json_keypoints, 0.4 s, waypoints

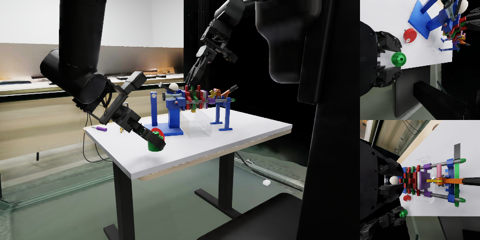R 383 87 201, 18 46 -87, -93 37 1, 26. L 198 356 50, -3 -72 -70, -100 3 1, 49. Camera -407 690 313, 79 -55 -26, -57 -82 0
{"right": {"points": [360.8, 31.3, 304.7, 403.9, 78.1, 200.4, 361.1, 95.4, 200.7]}, "left": {"points": [201.5, 442.0, 133.2, 163.6, 357.0, 50.0, 232.5, 355.1, 49.1]}}

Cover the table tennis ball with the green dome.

{"right": {"points": [345.5, -0.8, 372.1, 415.7, 36.3, 268.6, 320.7, 73.9, 268.2]}, "left": {"points": [266.6, 389.2, 230.7, 241.2, 306.5, 146.5, 267.4, 302.6, 146.5]}}
